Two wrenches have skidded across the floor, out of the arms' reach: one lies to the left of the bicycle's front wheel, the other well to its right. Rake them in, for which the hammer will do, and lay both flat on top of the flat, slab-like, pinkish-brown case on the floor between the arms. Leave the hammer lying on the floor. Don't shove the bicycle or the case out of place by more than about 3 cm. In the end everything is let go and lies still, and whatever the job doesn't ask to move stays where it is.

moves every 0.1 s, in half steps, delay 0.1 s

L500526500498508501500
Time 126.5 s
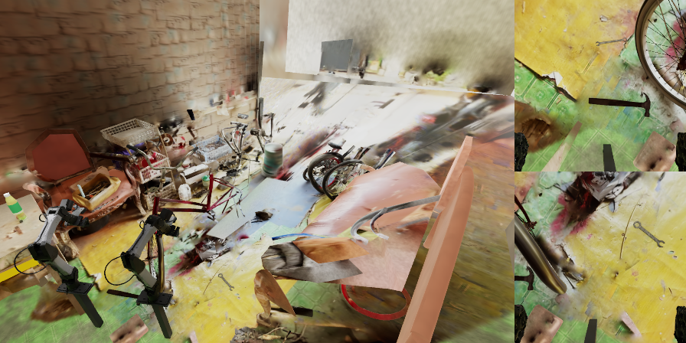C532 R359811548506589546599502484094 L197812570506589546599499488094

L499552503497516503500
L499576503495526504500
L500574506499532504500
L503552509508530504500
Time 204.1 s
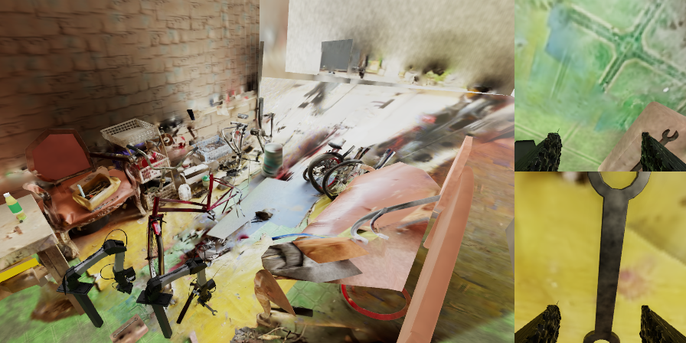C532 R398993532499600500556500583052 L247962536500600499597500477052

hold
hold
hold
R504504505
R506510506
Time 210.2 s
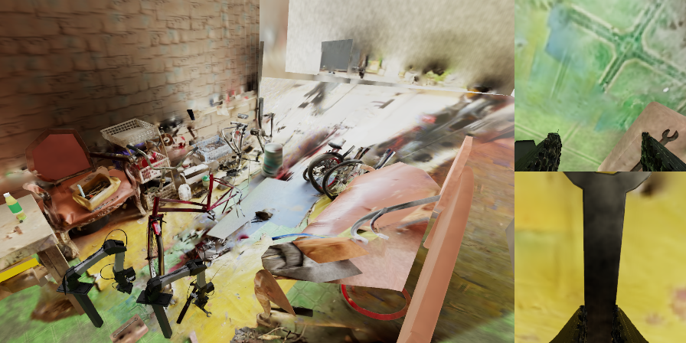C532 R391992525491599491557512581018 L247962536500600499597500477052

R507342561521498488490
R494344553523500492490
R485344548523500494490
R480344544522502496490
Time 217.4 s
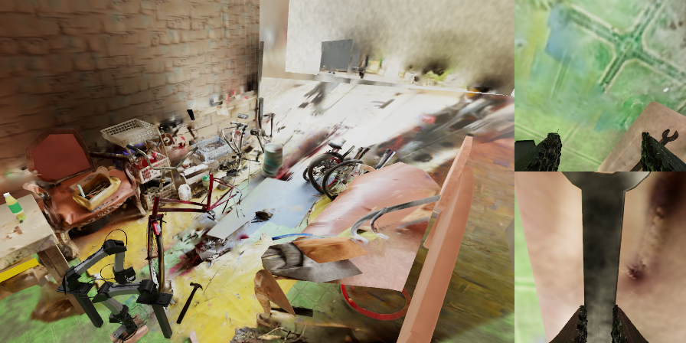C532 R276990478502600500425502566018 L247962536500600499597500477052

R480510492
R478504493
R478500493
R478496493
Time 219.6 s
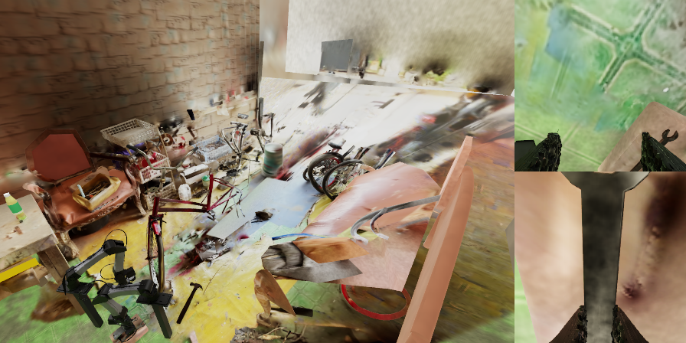C532 R273992477501600500425501566018 L247962536500600499597500477052

hold
hold
R503500501502498499535
R502500499502498499535
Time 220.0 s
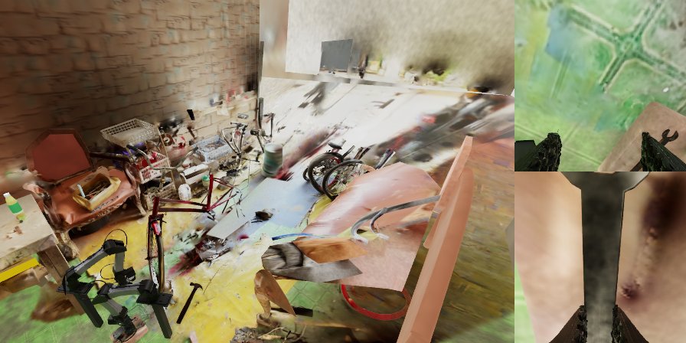C532 R273992477501600500425501566025 L247962536500600499597500477052

R502500499500498500526
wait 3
R493494498
R480488499
R474472499
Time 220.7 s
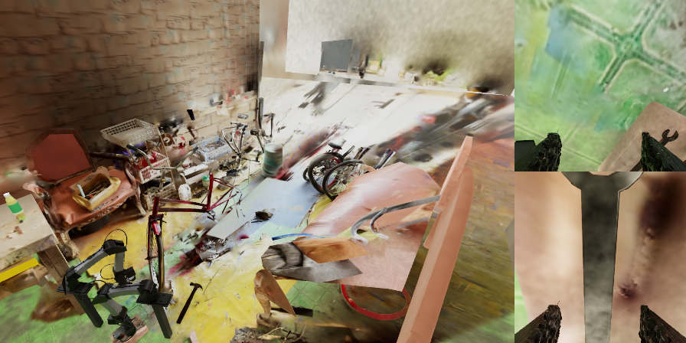C532 R273991478501600500425500566051 L247962536500600499597500477052

R470462498
R480438499
R496420499
R516396498
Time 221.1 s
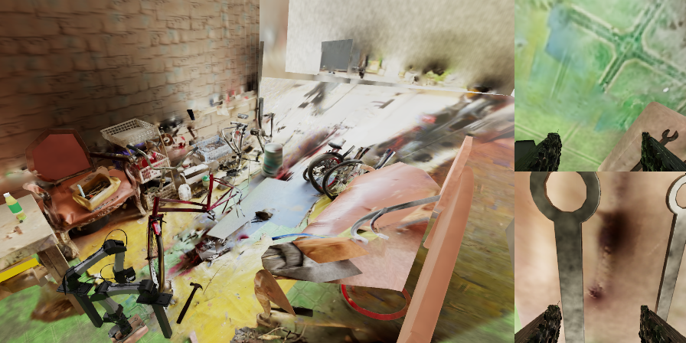C532 R266984477498600500425498566051 L247962536500600499597500477052

R516382498
R512386498
R506396498
R508440499
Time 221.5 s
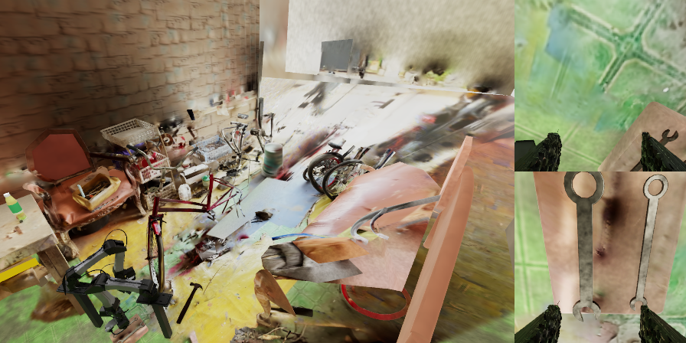C532 R267964477499600500425499566051 L247962536500600499597500477052

R519476499500500494500
R525502499499500492500
R532508499501500491500
R527508499499500492500
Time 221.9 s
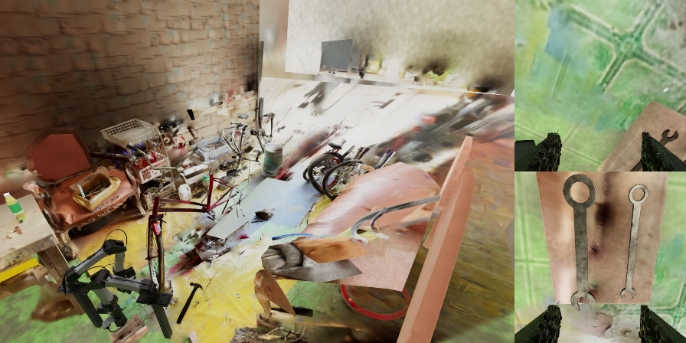C532 R265958477498600500425498566051 L247962536500600499597500477052

R523508500500500494500
R520508501
R515508501
R513508502
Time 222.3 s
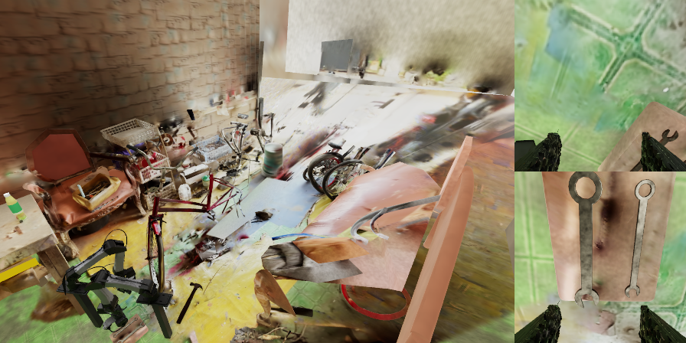C532 R267958477499600500425499566051 L247962536500600499597500477052

R511508500
R511506500
R511506500
R511506500
R506506500
R503504501
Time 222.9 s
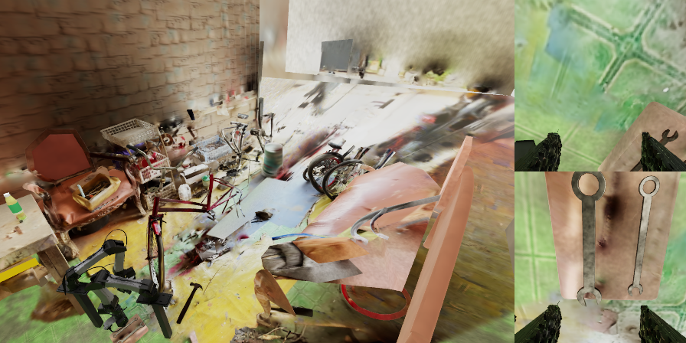C532 R268958477500600500425500566051 L248962536500600499597500477052

hold
hold
hold
hold
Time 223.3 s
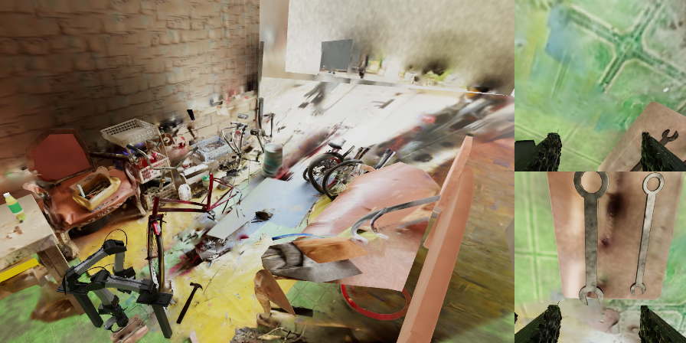C532 R268959477501600500425500566051 L248962536500600499597500477052

hold
hold
hold
hold
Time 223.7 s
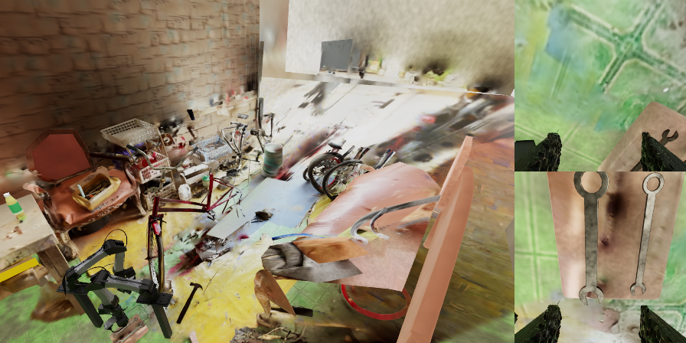C532 R268959477501600500425500566051 L248962536500600499597500477052

hold
hold
hold
hold
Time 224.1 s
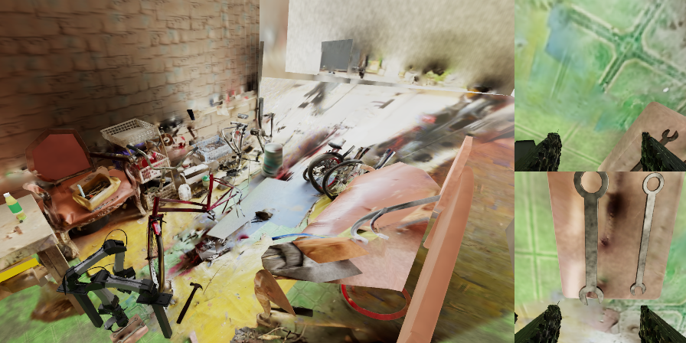C532 R268959477501600500425500566051 L248962536500600499597500477052

hold
hold
hold
hold
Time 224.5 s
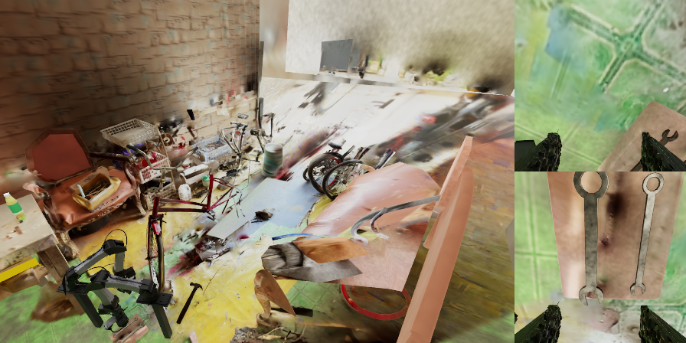C532 R268959477501600500425500566051 L248962536500600499597500477052

done
